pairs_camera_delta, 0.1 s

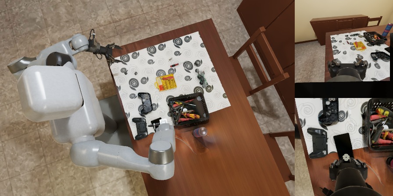R 99 246 1409, 0 22 98, 98 -17 4, 31. L -165 -280 1385, 80 10 59, 5 97 -23, 89. Camera 1454, 0 -22 -98

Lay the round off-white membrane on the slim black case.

R: position x=+0 y=-1 z=+0 rotation rx=+0.1 ry=+0.0 rz=-0.2 grip=+12
